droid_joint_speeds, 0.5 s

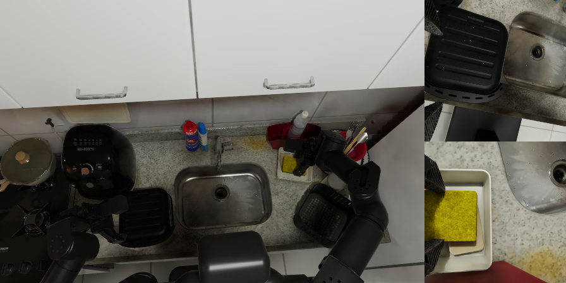R joints -85 -46 122 -63 -40 15 46, 513 -365 38, 4 17 -98, 97 -24 0, 65. L joints 47 61 48 -146 1 48 -85, 263 341 241, 9 -33 -94, -96 -27 0, 90. Camera 40 38 1377, 42 -2 -91, -6 -100 0

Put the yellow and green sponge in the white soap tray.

[0.03, 0.02, 0.00, 0.04, 0.00, -0.02, 0.00, 0.43, 0.00, 0.00, 0.00, 0.00, 0.00, 0.00, 0.00, 0.05]
